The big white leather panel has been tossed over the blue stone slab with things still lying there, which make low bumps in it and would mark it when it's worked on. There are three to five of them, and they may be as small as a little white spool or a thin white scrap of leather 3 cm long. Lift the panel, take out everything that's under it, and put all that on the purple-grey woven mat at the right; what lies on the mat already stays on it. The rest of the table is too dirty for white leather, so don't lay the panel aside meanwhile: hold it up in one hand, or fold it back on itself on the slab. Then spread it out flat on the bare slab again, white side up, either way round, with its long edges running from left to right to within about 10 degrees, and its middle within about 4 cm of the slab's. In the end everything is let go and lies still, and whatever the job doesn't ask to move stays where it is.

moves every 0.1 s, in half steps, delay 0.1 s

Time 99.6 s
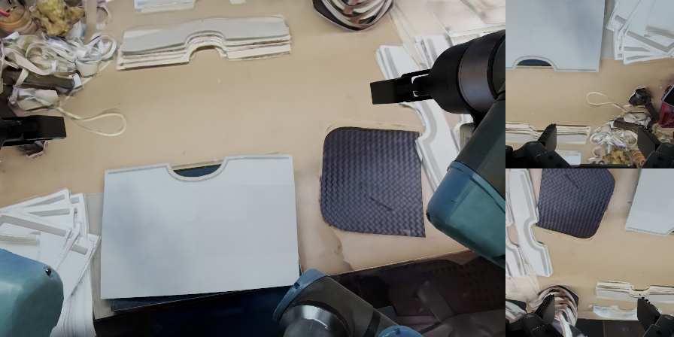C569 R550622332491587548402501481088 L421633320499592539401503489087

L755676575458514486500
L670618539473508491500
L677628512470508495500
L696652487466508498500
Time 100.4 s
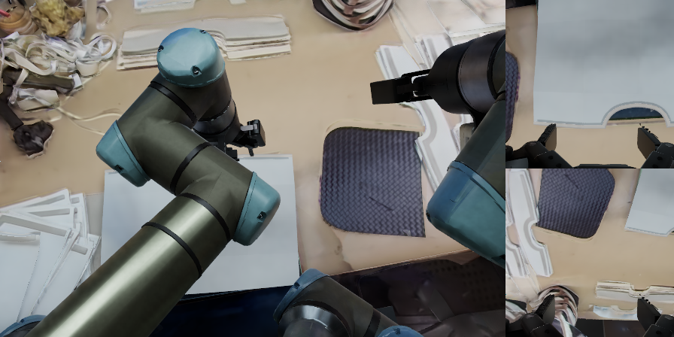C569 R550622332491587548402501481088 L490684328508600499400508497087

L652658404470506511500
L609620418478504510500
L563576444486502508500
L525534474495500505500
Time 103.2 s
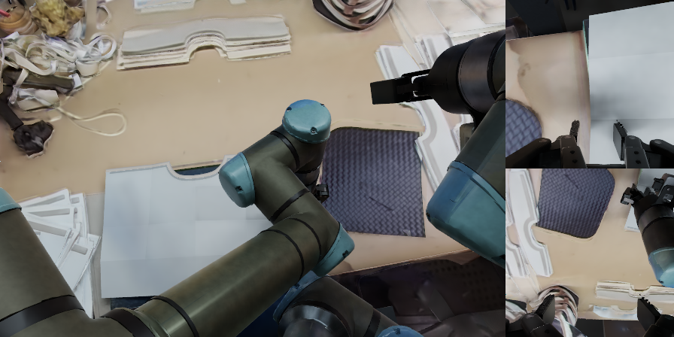C569 R550622332491587548402501481088 L518716310500598479400500499040

hold
hold
hold
hold
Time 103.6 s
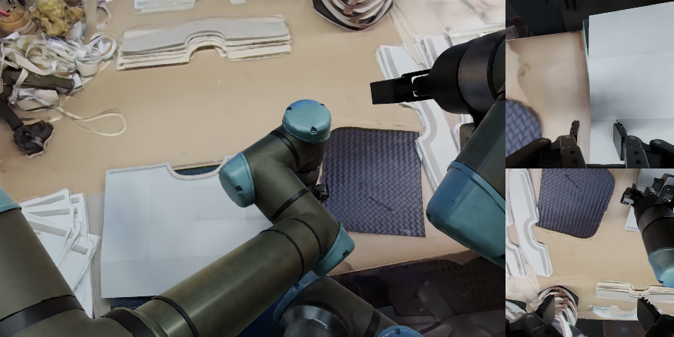C569 R550622332491587548402501481088 L518716310500598479400500499040

hold
hold
hold
L500502500500500510500
L500504500500500520500
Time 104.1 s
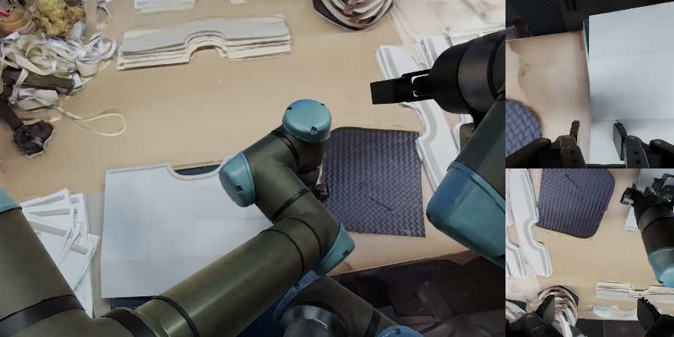C569 R550622332491587548402501481088 L518716310500598479400500499040

L500506500501500529500
L500504500501500518500
L500504500501500518500
L498504500500500522500
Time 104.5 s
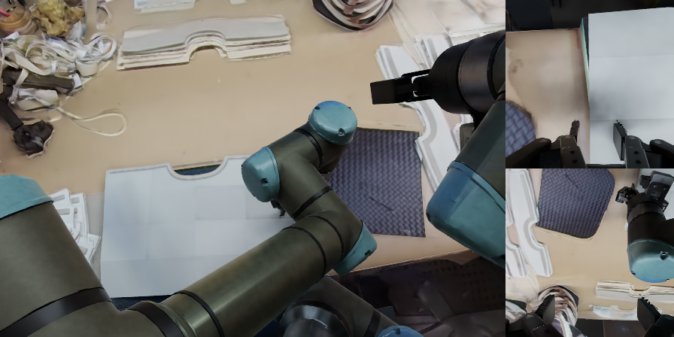C569 R550622332491587548402501481088 L518717310487597479401486499040

L500504500501502529500
L500502500501502518500
L498500500501500508490
L496500499500500500490
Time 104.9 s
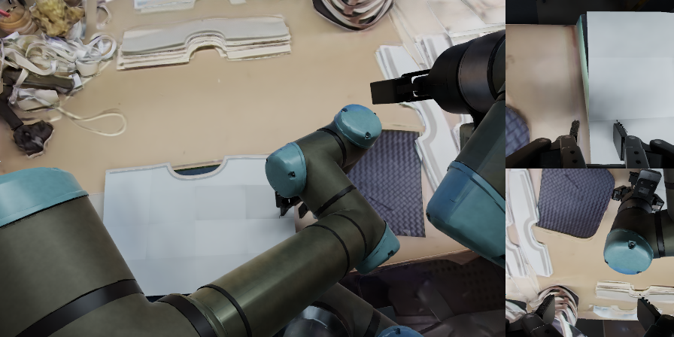C569 R550622332491587548402501481088 L518718310474594479404473500040

L494500499500500500490
L494498501
L494498501
L496498499500500500470
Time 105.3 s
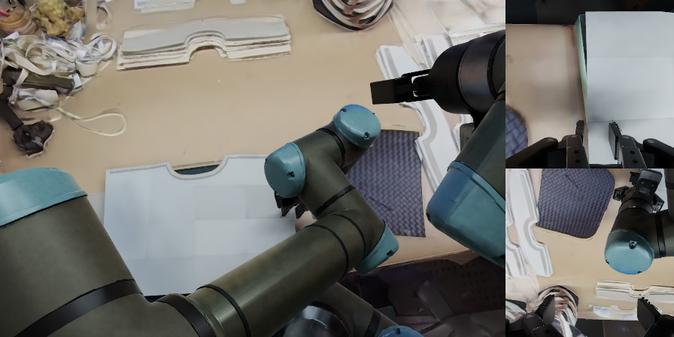C569 R550622332491587548402501481088 L517718310474594479404473499030

L498500500500500500470
L498500500500500500470
L498500500500500500485
L498500500500500500490
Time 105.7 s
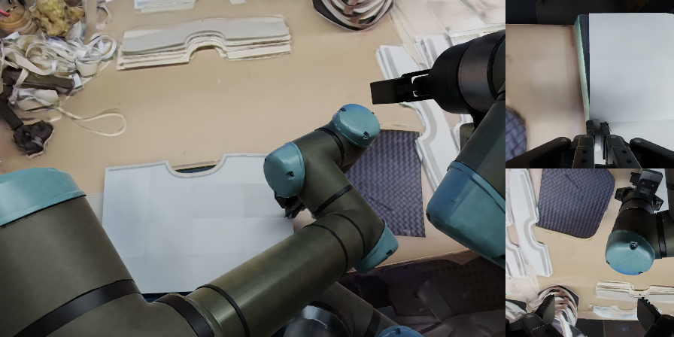C569 R550622332491587548402501481088 L517718310474594479404473499010

L498500500500500500490
L498500500500500500490
hold
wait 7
L484478497
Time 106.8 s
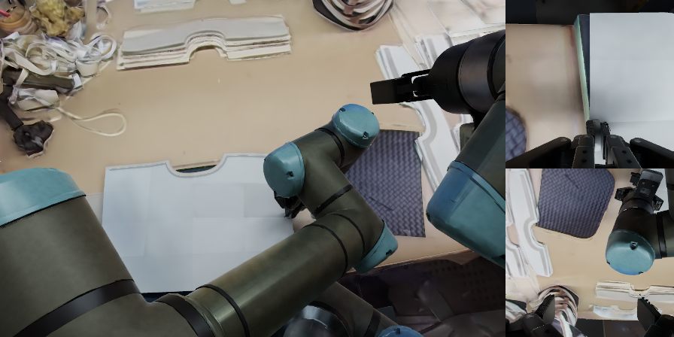C569 R550622332491587548402501481088 L517718310474594479404473499009

L470458497501498496490
L446426494501498492490
L434410492500498490490
L427396489500498490490
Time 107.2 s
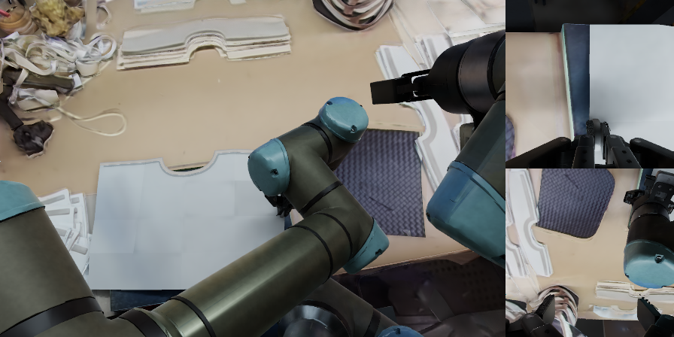C569 R550622332491587548402501481088 L510709309477595479403476498009

L427398489500496490491
L427398489502496490491
L426398491502498490491
L427396489502498490491
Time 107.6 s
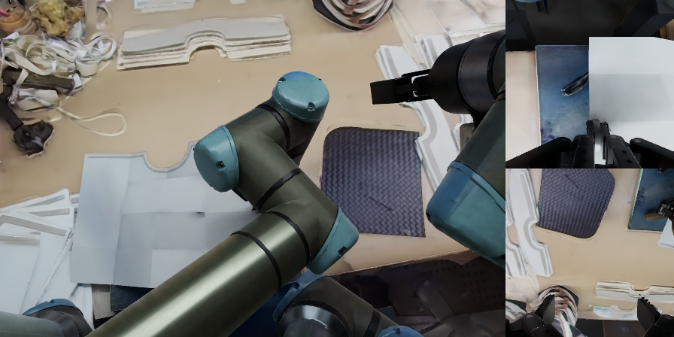C569 R550622332491587548402501481088 L497691307483596479402482496009

L427398489500498490491
L428396491500496488491
L428396491500498488491
L428396491502496488491
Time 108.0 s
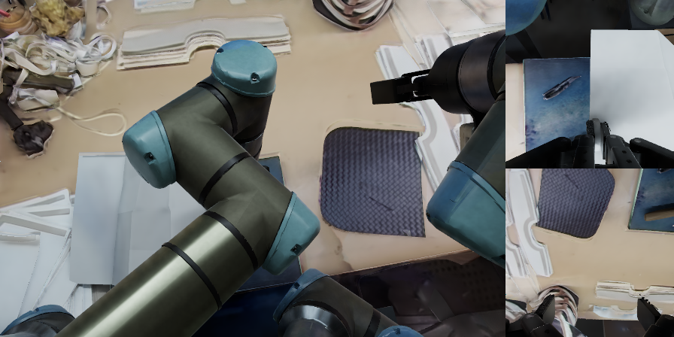C569 R550622332491587548402501481088 L483672305490597479401488495009

L428396491502498490491
L426396491502496490491
L426396491500498490491
L425400490500498488491
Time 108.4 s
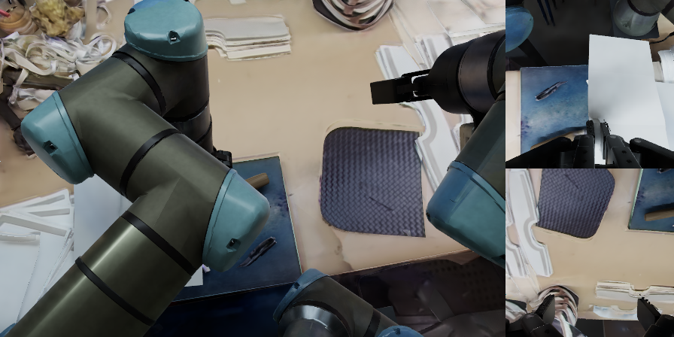C569 R550622332491587548402501481088 L470654303496598479400495493009

L422402492502498488491
L422410492501498492491
L426414493
L428422493
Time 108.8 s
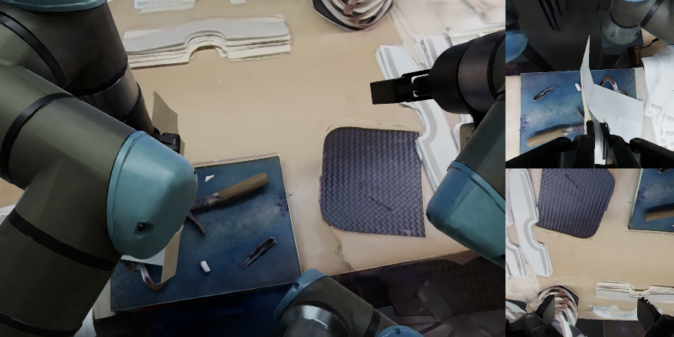C569 R550622332491587548402501481088 L456637302502598479400500492009

L426424495
L424426494
L422428494
L422430494
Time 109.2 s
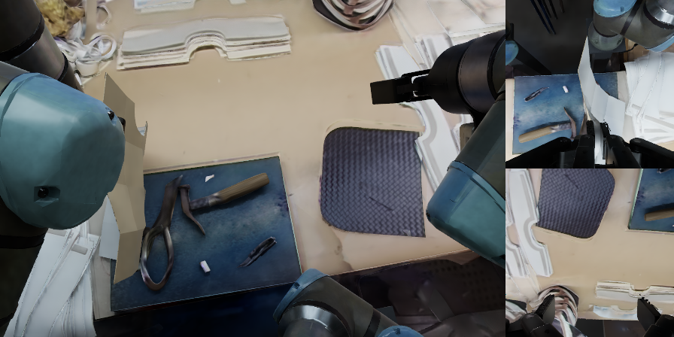C569 R550622332491587548402501481088 L442623300502598479400501492009

L422430494
L452454497
L480480500
hold
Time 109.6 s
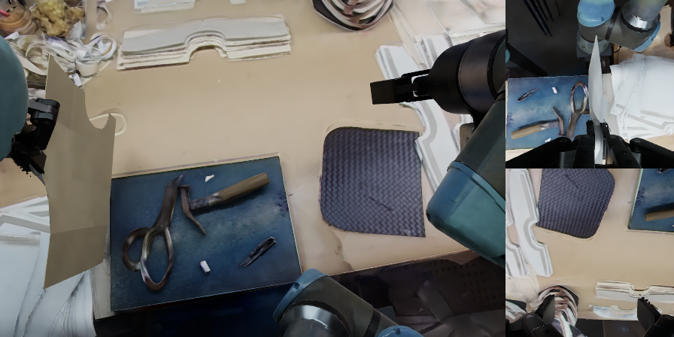C569 R550622332491587548402501481088 L430612299502598479400501492009

hold
hold
hold
hold
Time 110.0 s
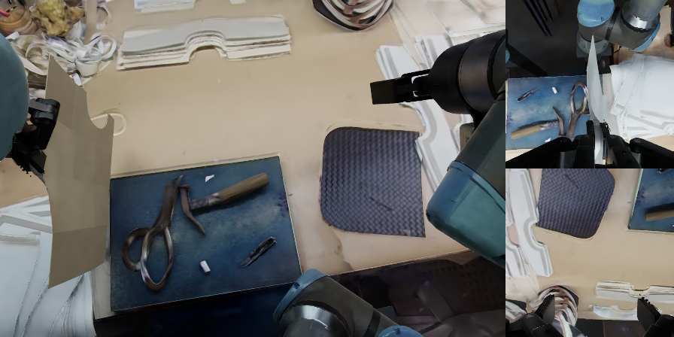C569 R550622332491587548402501481088 L430612299502598479400501492009

hold
hold
hold
hold
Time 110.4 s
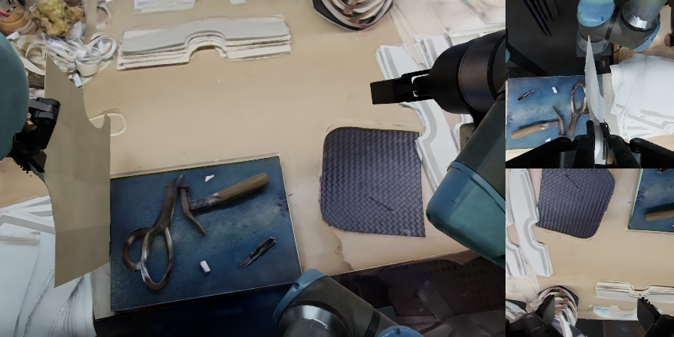C569 R550622332491587548402501481088 L430612299502598479400501492009

L500500500498500500491
L500500500494500499491
L500500498488500500491
L500500498484500499491
L498500498482500499491
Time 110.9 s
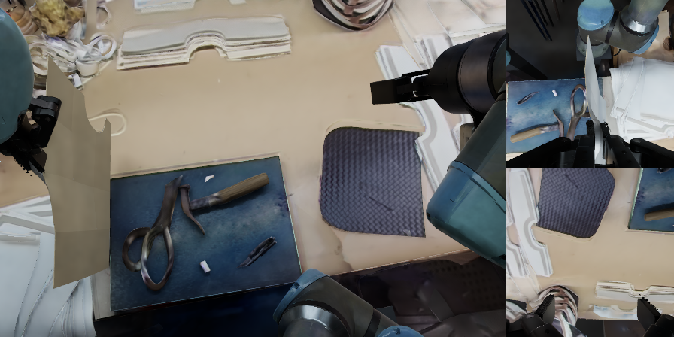C569 R550622332491587548402501481088 L431612299502597475400500492009

L498500498480500498491
L499500496480500498491
L500500498482498499491
L500500498484498497491
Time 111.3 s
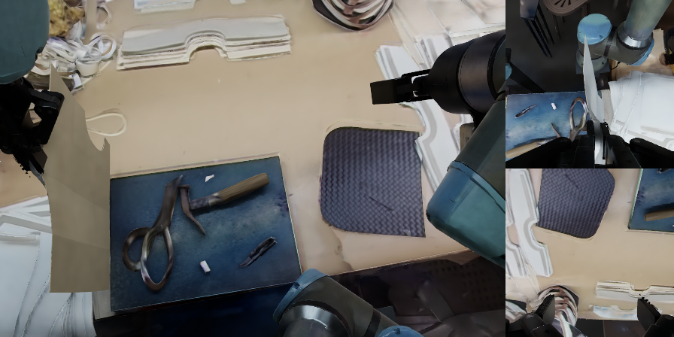C569 R550622332491587548402501481088 L430612299503593465400500492009

L500500498486500497491
L500500498490500498491
hold
hold
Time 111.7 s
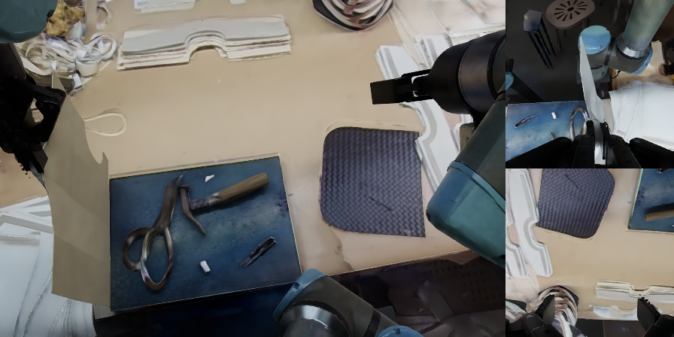C569 R550622332491587548402501481088 L431612299504590457400501492009

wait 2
R497506504498496500500
R485524514497484495500
R467552526492468490500
R444584539488450486500
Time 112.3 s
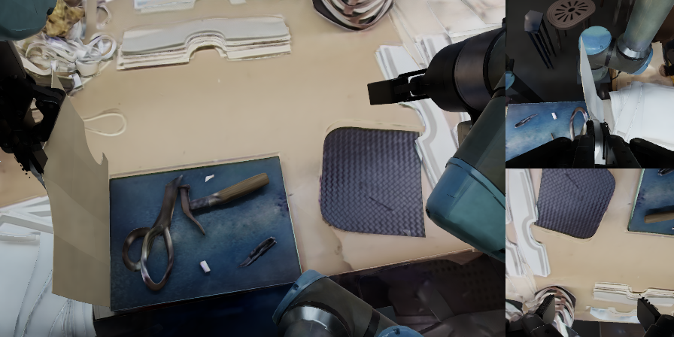C569 R549624333490588547403502475088 L431612299504590456400501491009

R421610542483436483500
R395634542482422478500
R370654531480412476500
R349670513482406474500
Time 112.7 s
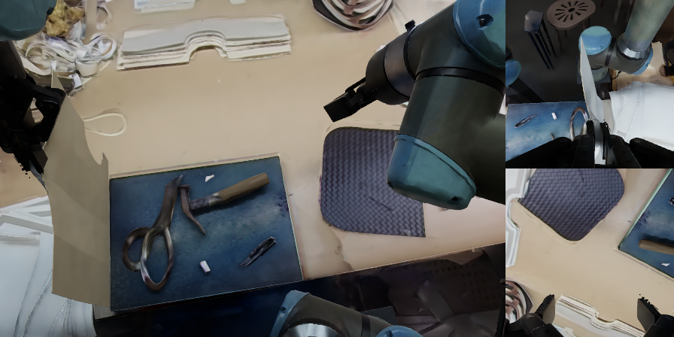C569 R533644341484593532422508437088 L431612299504590456400501491009

R339676489482402474500
R336678462485402473500
R342674441485404473500
R356662423488410475500
